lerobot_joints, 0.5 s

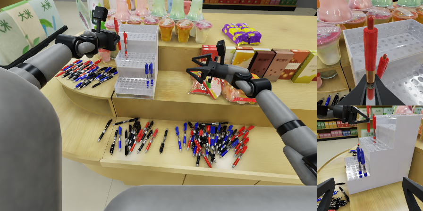R joints -16 29 -10 -95 34 6 -56, 624 -74 323, 38 93 0, 93 -38 -1, 89. L joints -45 42 -30 -76 55 14 -15, 740 239 382, 87 -41 -26, -43 -90 0, 10. Torso joints 537. Base. Camera 65 59 661, 70 0 -72, 0 -100 0
{"right_j1.pos": -15.5, "right_j2.pos": 29.3, "right_j3.pos": -10.0, "right_j4.pos": -95.1, "right_j5.pos": 33.5, "right_j6.pos": 6.1, "right_j7.pos": -56.5, "right_grip.pos": 99, "left_j1.pos": -45.5, "left_j2.pos": 42.3, "left_j3.pos": -30.5, "left_j4.pos": -76.5, "left_j5.pos": 55.4, "left_j6.pos": 13.9, "left_j7.pos": -15.3, "left_grip.pos": 11, "t1.pos": 536.6, "forward.pos": 0.0, "left.pos": 0.0, "turn_left.pos": 0.0}

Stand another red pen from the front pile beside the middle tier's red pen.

{"right_j1.pos": -15.5, "right_j2.pos": 29.3, "right_j3.pos": -10.0, "right_j4.pos": -95.1, "right_j5.pos": 33.5, "right_j6.pos": 6.1, "right_j7.pos": -56.5, "right_grip.pos": 99, "left_j1.pos": -44.8, "left_j2.pos": 41.8, "left_j3.pos": -30.4, "left_j4.pos": -76.0, "left_j5.pos": 54.8, "left_j6.pos": 13.4, "left_j7.pos": -15.3, "left_grip.pos": 0, "t1.pos": 536.6, "forward.pos": 0.0, "left.pos": 0.0, "turn_left.pos": 0.0}
